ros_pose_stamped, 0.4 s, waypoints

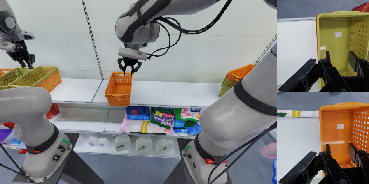R 357 19 231, -6 19 -98, -4 98 19, 38. L 376 656 254, -4 19 -98, 4 98 19, 40. Camera -227 -74 622, 74 4 -68, 5 -100 0
right_pose: {position: {x: 0.3568, y: 0.0187, z: 0.2310}, orientation: {x: 0.023, y: -0.995, z: -0.096, w: 0.027}}
right_gripper: {position: 0.0385}
left_pose: {position: {x: 0.3761, y: 0.6557, z: 0.2541}, orientation: {x: -0.018, y: -0.995, z: -0.096, w: 0.023}}
left_gripper: {position: 0.0400}

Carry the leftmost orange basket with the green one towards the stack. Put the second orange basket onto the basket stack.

right_pose: {position: {x: 0.4118, y: 0.0030, z: 0.1576}, orientation: {x: 0.026, y: -0.995, z: -0.095, w: 0.028}}
right_gripper: {position: 0.0381}
left_pose: {position: {x: 0.4329, y: 0.6287, z: 0.1588}, orientation: {x: -0.018, y: -0.995, z: -0.097, w: 0.026}}
left_gripper: {position: 0.0401}
